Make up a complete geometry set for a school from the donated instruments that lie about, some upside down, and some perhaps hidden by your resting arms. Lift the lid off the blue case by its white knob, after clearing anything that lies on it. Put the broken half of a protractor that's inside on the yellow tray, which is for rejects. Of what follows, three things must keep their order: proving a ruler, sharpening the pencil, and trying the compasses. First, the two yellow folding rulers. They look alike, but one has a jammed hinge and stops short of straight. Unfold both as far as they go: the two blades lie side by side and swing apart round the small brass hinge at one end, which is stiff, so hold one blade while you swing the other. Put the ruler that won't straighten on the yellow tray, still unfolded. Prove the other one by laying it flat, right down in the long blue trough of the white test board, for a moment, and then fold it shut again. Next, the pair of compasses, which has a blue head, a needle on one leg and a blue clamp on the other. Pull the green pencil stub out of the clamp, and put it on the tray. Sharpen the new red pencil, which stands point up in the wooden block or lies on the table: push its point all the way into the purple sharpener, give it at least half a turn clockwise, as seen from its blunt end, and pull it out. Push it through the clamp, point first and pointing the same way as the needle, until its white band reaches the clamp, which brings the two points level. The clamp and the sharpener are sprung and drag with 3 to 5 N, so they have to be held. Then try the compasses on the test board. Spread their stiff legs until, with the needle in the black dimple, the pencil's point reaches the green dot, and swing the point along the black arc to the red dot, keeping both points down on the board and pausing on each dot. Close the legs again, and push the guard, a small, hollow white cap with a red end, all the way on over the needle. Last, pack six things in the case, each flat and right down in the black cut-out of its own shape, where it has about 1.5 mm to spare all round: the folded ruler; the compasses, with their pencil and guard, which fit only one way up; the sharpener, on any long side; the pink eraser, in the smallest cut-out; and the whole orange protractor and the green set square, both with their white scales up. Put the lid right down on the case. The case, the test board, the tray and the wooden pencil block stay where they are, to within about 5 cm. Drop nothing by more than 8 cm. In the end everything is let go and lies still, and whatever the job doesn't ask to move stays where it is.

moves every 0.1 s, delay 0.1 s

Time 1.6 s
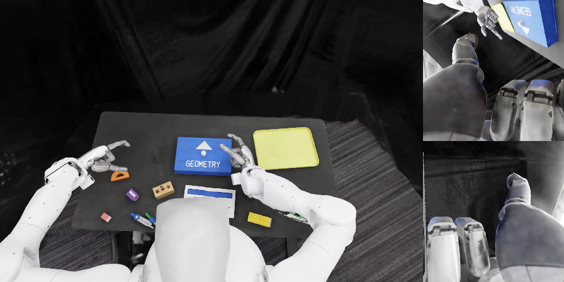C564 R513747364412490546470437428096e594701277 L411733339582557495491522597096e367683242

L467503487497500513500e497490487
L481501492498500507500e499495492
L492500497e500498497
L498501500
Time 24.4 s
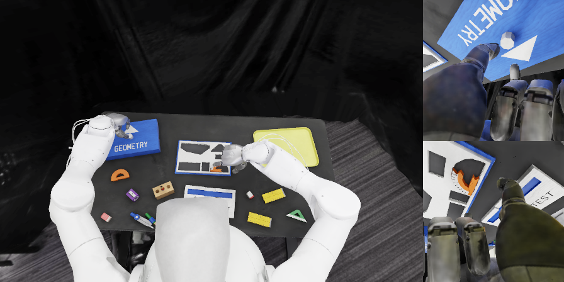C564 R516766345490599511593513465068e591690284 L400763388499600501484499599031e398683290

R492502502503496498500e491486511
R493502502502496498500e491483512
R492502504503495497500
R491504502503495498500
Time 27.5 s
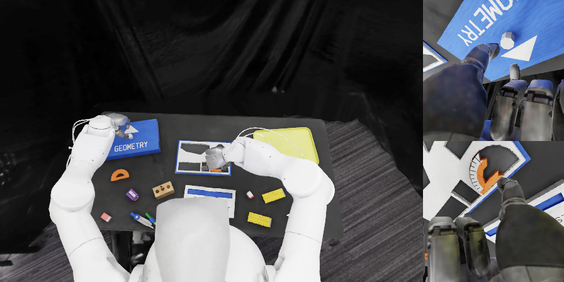C564 R504773349498597524600504493068e568675299 L400763388499600501484499599031e398683290

R503507500500499500500
R503506500
R503506500e493498502
R503506500e492497503
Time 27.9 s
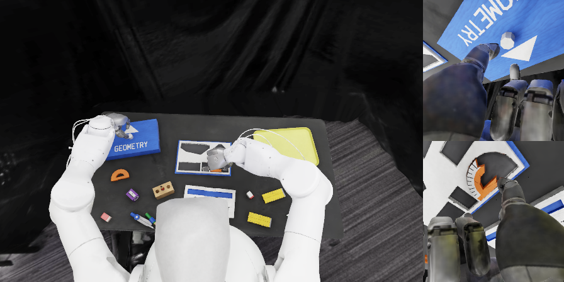C564 R505776349498597524600504494068e568677299 L400763388499600501484499599031e398683290

R501502501
R500502501500499500493
R499504501500499500493
R500505499
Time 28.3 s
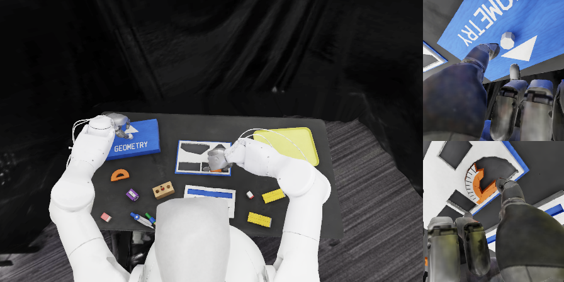C564 R506777350498597524600504495064e566676300 L400763388499600501484499599031e398683290

R500504499
R500503500e494498502
R500503500e493497502
R499503501
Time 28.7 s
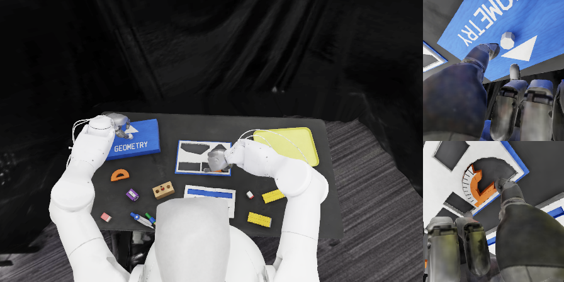C564 R506779349498597524600503495062e564677300 L400763388499600501484499599031e398683290

R500503501
R500503500
R500503499
R499503499500500500491
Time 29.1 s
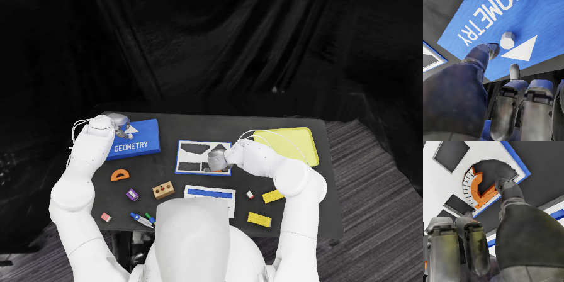C564 R506780350498597524600503495062e563677300 L400763388499600501484499599031e398683290

R499503499500500500491
R499503499
R499503499e493497502
R500502500500500500487e494497502
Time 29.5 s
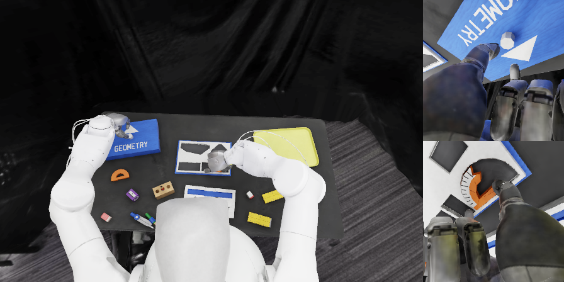C564 R506782349498597524600503495053e563678301 L400763388499600501484499599031e398683290

R499500501500500501487
R500500500500500501494
hold
hold
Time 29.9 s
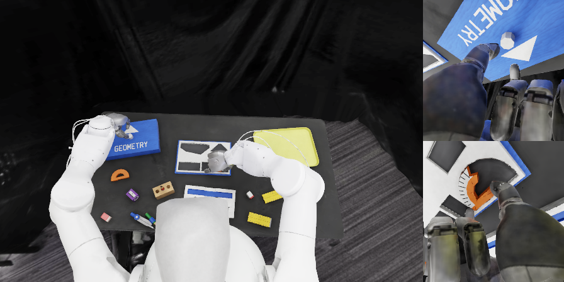C564 R506782349497597524600504495046e562677301 L400763388499600501484499599031e398683290

hold
R500500500500500500506
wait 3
R500494500
R499488500
R499486501
R500485501
R501486500
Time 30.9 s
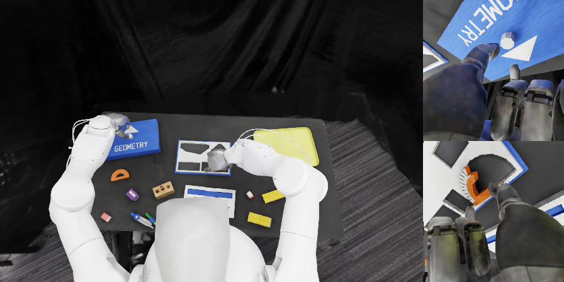C564 R506777349497597524600504495040e563674301 L400763388499600501484499599031e398683290

R500500500
R500500500
R500497499
R501498501
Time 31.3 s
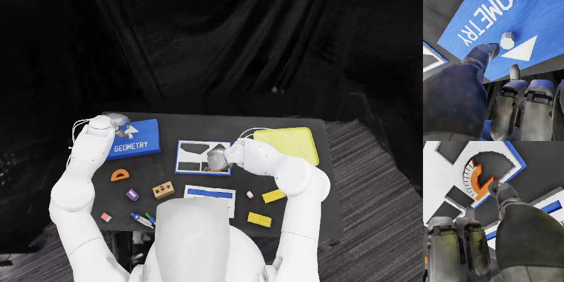C564 R505775349497597524600504495040e563672300 L400763388499600501484499599031e398683290

hold
hold
L500500500500500500536
L500500500500500500536
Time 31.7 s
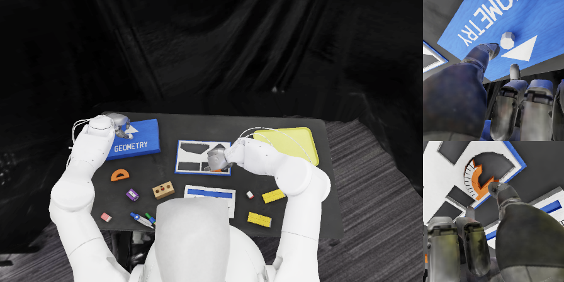C564 R506775349497597524600504495040e563672300 L400763388499600501484499599041e398683290

L500500500500500500516
hold
hold
hold
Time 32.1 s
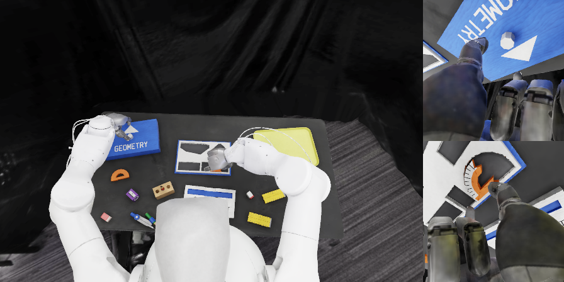C564 R506775349497597524600504495040e564671300 L400763388499600501484499599066e398683290

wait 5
R509497502500502499500e504496499
R534490508499509498500e514485495
R564480513498518497500e526473488
R588470511497527496500e536463479
R602463502496534498500e543458469
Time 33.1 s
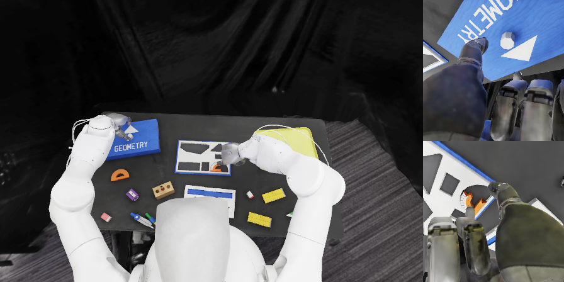C564 R526769353506598521597500474040e572663296 L400763388499600501484499599066e398683290

R604461489495540502500e547460459
R595465475494543507500e547466450
R578472464494542513500e544476445
R556481458493540518500e539486444
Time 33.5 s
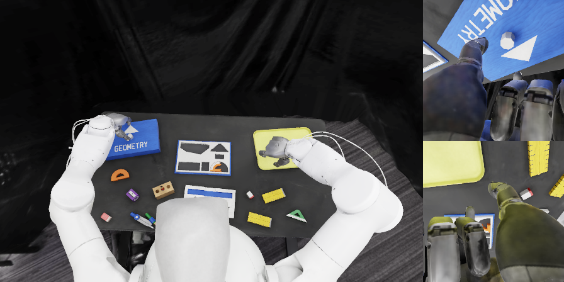C564 R569754347508600506564500423040e592648279 L400763388499600501484499599066e398683290

R533489458493535520500e532496448
R514496464494528519500e525503456
R502499474495520516500e517506468
R498500486497511510500e509505482
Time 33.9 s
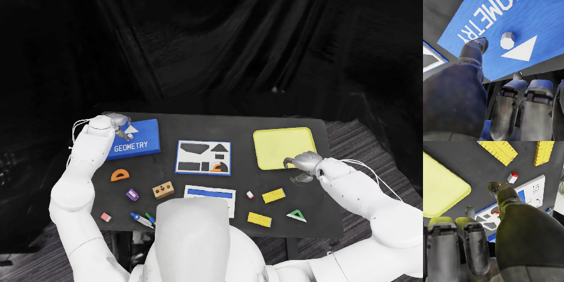C564 R582750330480598497520501402040e605646259 L400763388499600501484499599066e398683290

R499500495499504504500e503502494
hold
hold
hold
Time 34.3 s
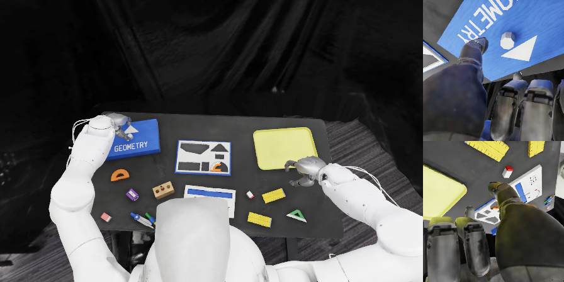C564 R582750328474596496513500401040e608647255 L400763388499600501484499599066e398683290

hold
L510500501501504501500e501499501
L538502502502514502500e509499505
L572504501503527504500e519499511
L601506494504538506500e528498515
L620508482505546507500e534498516
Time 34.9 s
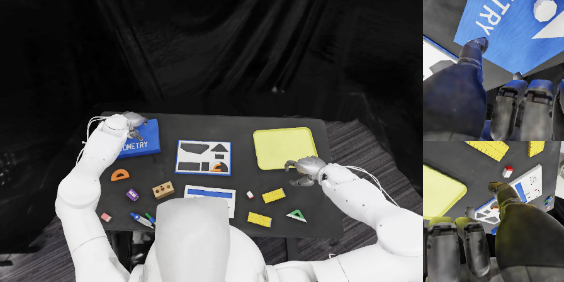C564 R582750328474596496513500401040e607647255 L423764389495600505514496599066e404683293

L628509465505552508500e539498515
L625509449505555508500e541496513
L611510437504555508500e542496511
L592510432504551507500e539496507
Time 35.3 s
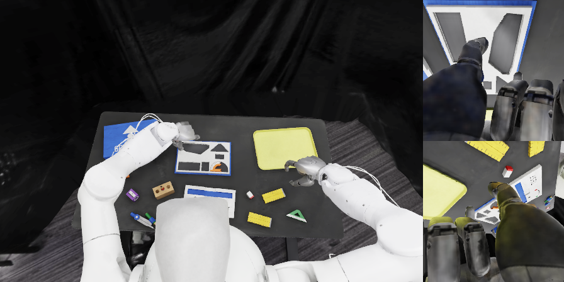C564 R582750328474596496513500401040e607647255 L476768373492598518582496557066e420682300

L570509437503544506500e533497504
L546507450502534506500e525498502
L525504469502520503500e514498501
L509501489501507501500e505498500
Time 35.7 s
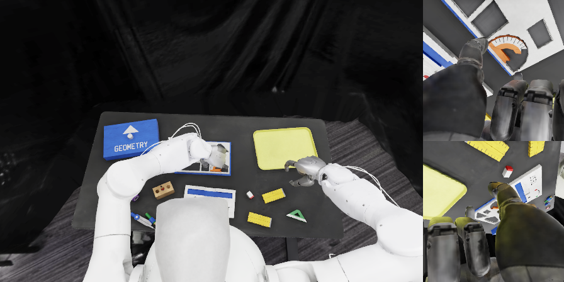C564 R582750328474596496513500401040e607647255 L504772350496597526600503501066e432681302

hold
hold
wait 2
L498504501
L497507501
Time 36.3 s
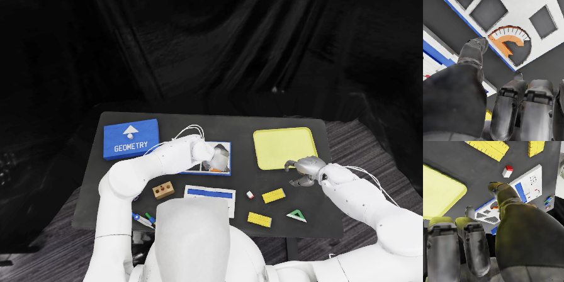C564 R582750328474596496513500401040e607647255 L505772348497596527600504498066e434681302

L498508501500499500500
L498507502
L498506501
L499505501
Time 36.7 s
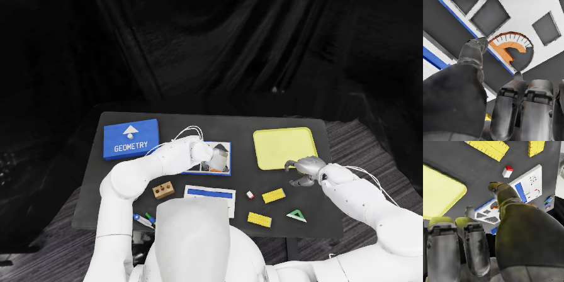C564 R582750328474596496513500401040e607647255 L504775349496596526600504499066e434682302

L499505501e505498500
L499505500500500499493e506497500
L501503501500500499493
L501503501
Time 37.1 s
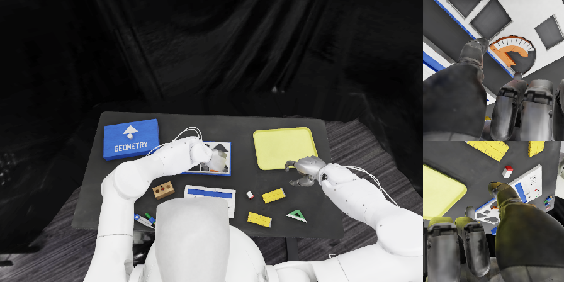C564 R582750328474596496513500401040e607647255 L503778349497596526600504499063e435682302

L500504499
L500504499
L500503500
L500503500
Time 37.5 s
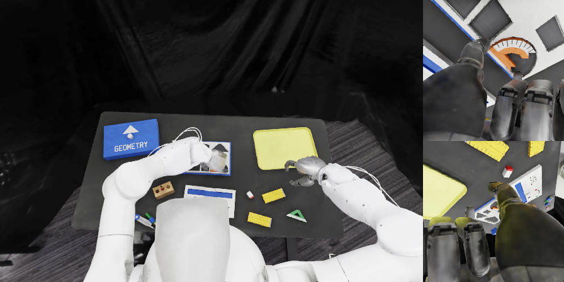C564 R582750328474596496513500401040e607647255 L503779349497596526600504499061e436683302

L500503501
L501503501
L501503500
L500503499500500500492
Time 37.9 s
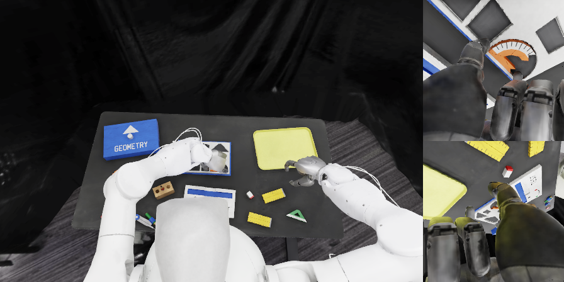C564 R582750328474596496513500401040e607647255 L503780349497596526600503499061e437684302

L500503498500500500492
L501503498
L501503499
hold
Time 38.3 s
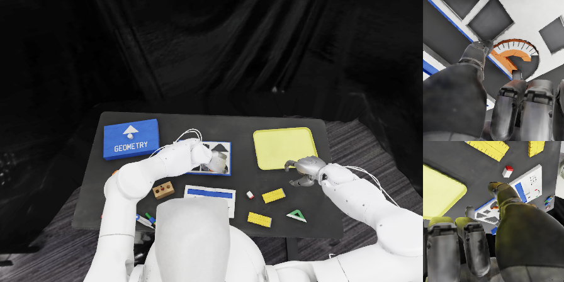C564 R582750328474596496513500401040e607647255 L503781349497596526600504499053e437685302

L501501500500500500487
L501501500500500500487e503497500
L500500500
hold
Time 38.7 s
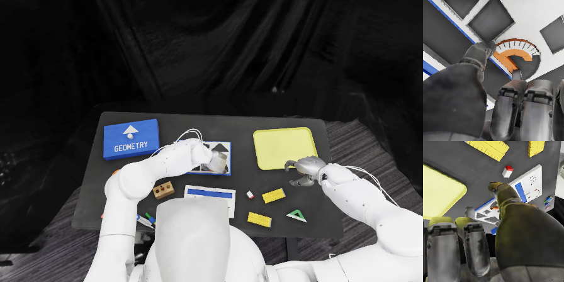C564 R582750328474596496513500401040e607647255 L503782349497597526600504499045e437684302

hold
hold
L500500500501500500507
hold
hold
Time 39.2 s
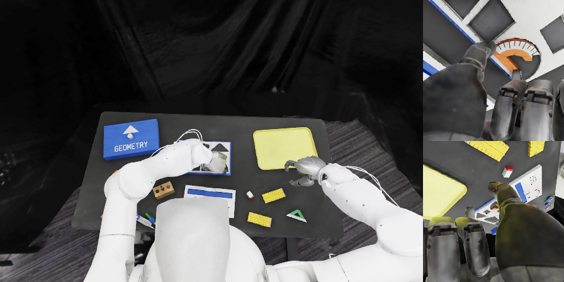C564 R582750328474596496513500401040e607647255 L503782349497596527600504499045e437684302

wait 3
L500495500
L500490500
L500488500
L500487500
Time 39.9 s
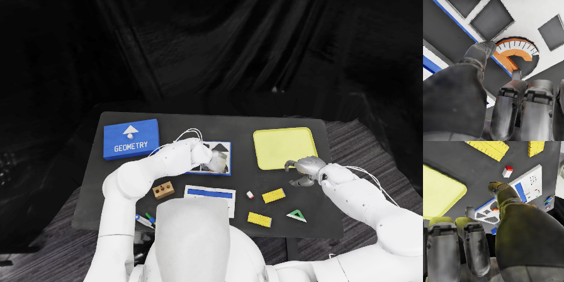C564 R582750328474596496513500401040e607647255 L503779349496596527600504499045e436682302

L500486500
L500492500
L500498500
hold
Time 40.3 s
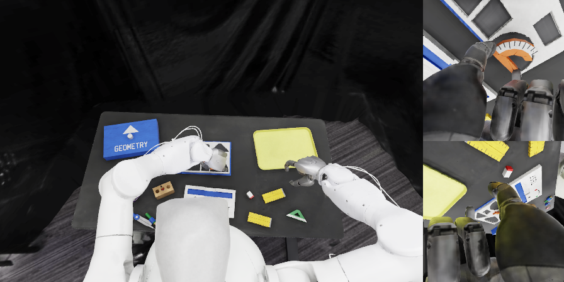C564 R582750328474596496513500401040e607647255 L503775349497596527600504499045e435679302

hold
L497501505500495500500
L494501510500491500500
L494501510501492499500
L495501509501493499500
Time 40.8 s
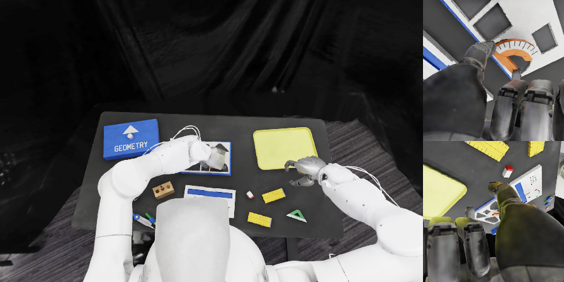C564 R582750328474596496513500401040e607647255 L502775351494596527600504507045e434679302

L495502508500493500500
L495501508501493500500
L496501507501494499500
L496501506500495499500
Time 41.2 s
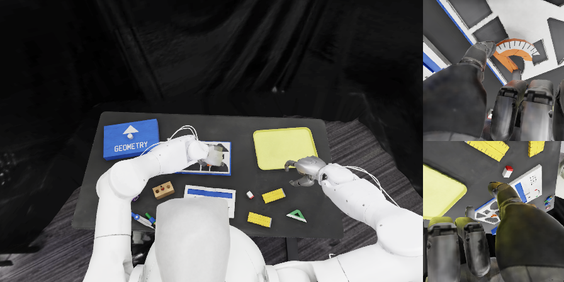C564 R582750328474596496513500401040e607647255 L499775354492596527598503518045e433680302

L496501506500495500500
L497500505501496500500
L498500504501497500500
L498501504500497500500
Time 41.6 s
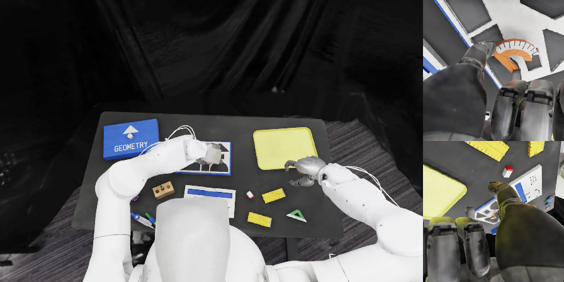C564 R582750328474596496513500401040e607647255 L498776357491596527597503524044e432680302

L498501504500497499500
L498500503501497499500
L498500503501497500500
L499500504
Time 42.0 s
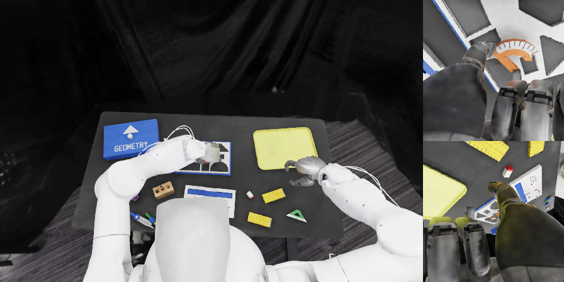C564 R582750328474596496513500401040e607647255 L497776358490596527596502528044e431681302

L499500504500498500500
L499501502500497500500
L498501502
L498500502500498499500
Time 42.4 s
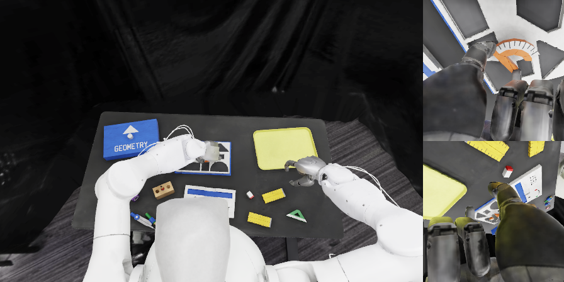C564 R582750328474596496513500401040e607647255 L496776359489596527595502531044e431681302

L499500503500497499500
L499501503
L499501503501498500500
L499500503
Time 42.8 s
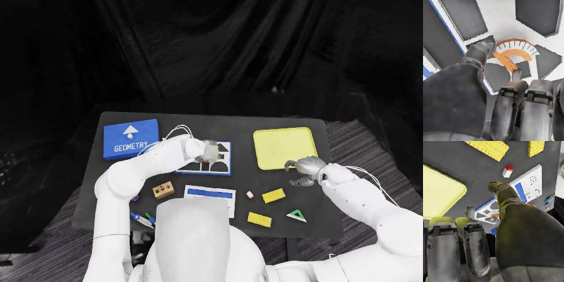C564 R582750328474596496513500401040e607647255 L495776360488596527594502535044e431681302

L498500503500498500500
hold
hold
hold
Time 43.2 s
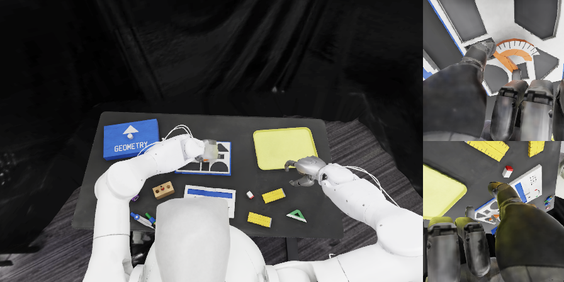C564 R582750328474596496513500401040e607647255 L494776361488596527593502536044e431681302

hold
L500502500
L500503500
L501503500500501501500
L501503500
L500502499
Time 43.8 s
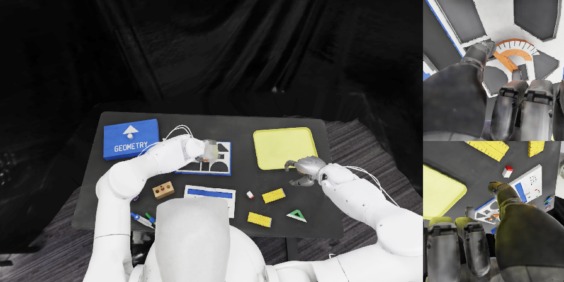C564 R582750328474596496513500401040e607647255 L494777361487595527593502536044e432682302

L500502499
L500503500
L500504500
L500504499
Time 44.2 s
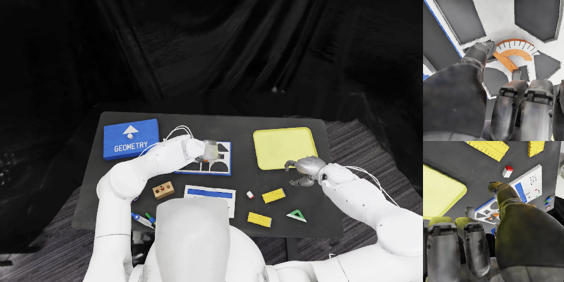C564 R582750328474596496513500401040e607647255 L494779361487595527593502536044e432683302

L501503500
L501503500
hold
hold
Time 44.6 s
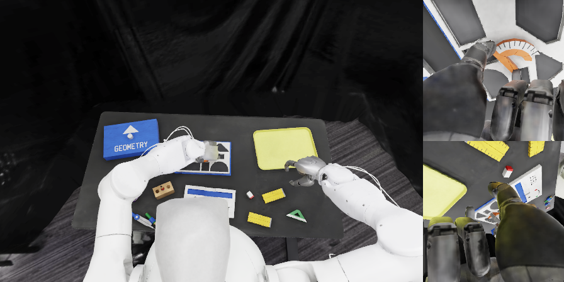C564 R582750328474596496513500401040e607647255 L495780361487596527593503536044e433684302

hold
hold
R500500500500500500527 L500500500500500501514
R500500500500500500527 L500500500500500501513
R500500500500500500513 L500500500500500500505
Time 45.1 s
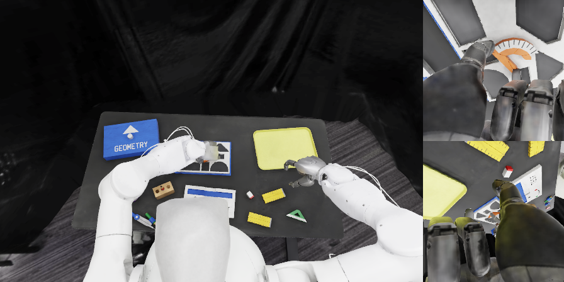C564 R582750328474596496513500401057e607647255 L495780361487595527593503536050e433684302

hold
hold
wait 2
L500497500500500500508
L500494500500500500508
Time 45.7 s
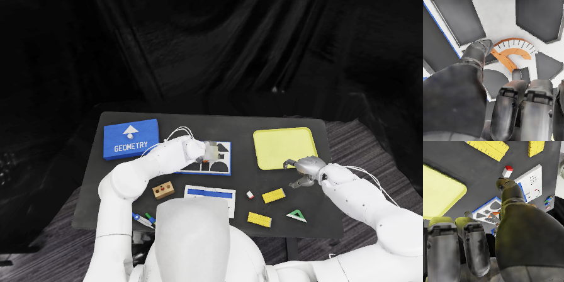C564 R582750328474596496513500401064e607647255 L495780361487595527593503536054e433684302

L500492500
L500491500
L499491501
L499493500
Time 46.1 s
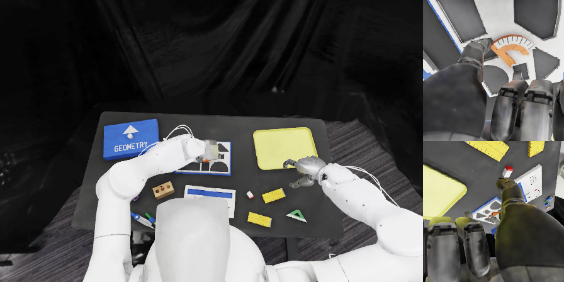C564 R582750328474596496513500401064e607647255 L495776361487595527593503536059e432681302

L500494500
L500494500
Re497496504 L500495500
Re497496505 L500495500
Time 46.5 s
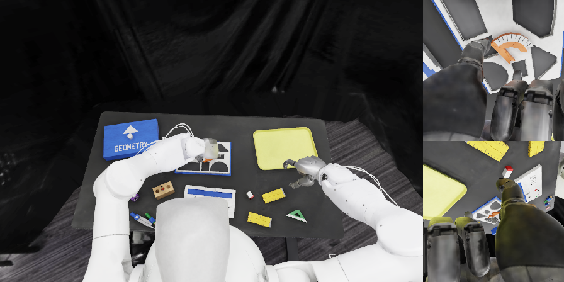C564 R582750328474596496513500401064e607647255 L494774361487595527593503536059e431679302

L500495500
L500496500
L500497500
L500497500
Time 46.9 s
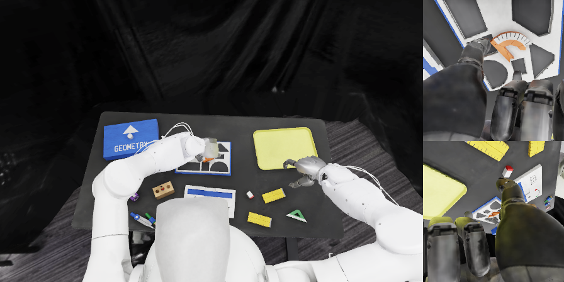C564 R582750328474596496513500401064e607646256 L494772361487595527593503536059e430678302

L500497500
L500496500
L500496500
L500497500
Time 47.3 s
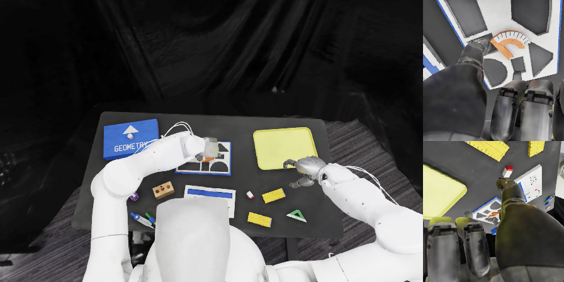C564 R582750328474596496513500401064e607646256 L495771361487595527593503536059e430677302

L500497500
L500497500
L500497500
L500497500
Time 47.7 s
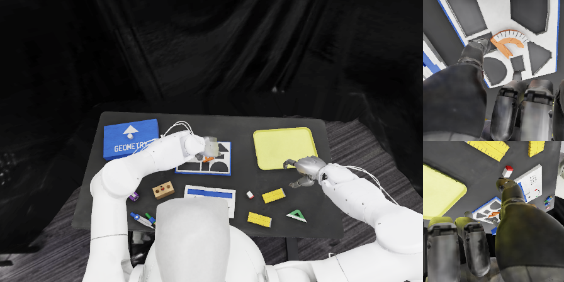C564 R582750328474596496513500401064e607646256 L495769361487595527593503536059e430676302

Re497497504 L500498500
Re497497504
hold
hold
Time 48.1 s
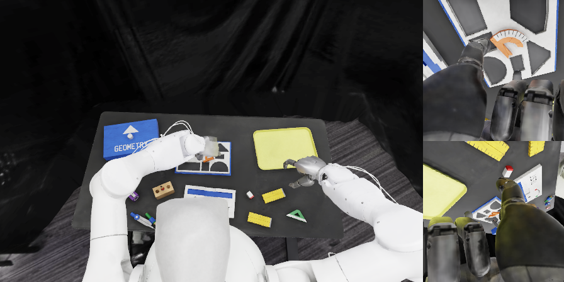C564 R582750328474596496513500401064e606645257 L495769361487595527593503536059e429676302

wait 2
L494498500499499500500e496497500
L477494502498494499500e484490498
L456489504498488498500e469482495
L440484502497483497500e456476489
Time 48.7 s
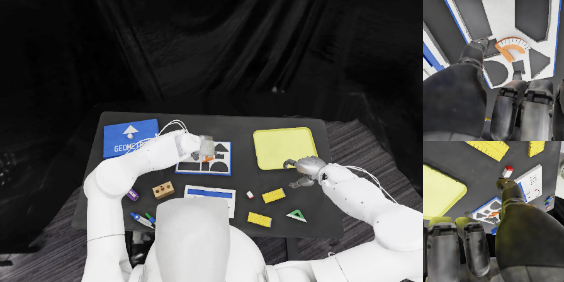C564 R582750328474596496513500401064e606645257 L487767361486596524591503542059e424673301

L430481495495478495500e448473482
L428479486494474492500e443472473
L433479476493472490500e442475465
L444480468491472488500e444481459
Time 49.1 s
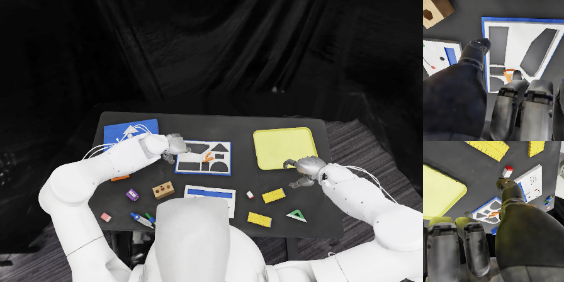C564 R582750328474596496513500401064e606645257 L459759355490599511571499571059e402662291

L459481463491474486500e450489456
L474484463492476485500e458495457
L487487467492480486500e467500462
L495489474494486489500e477503470
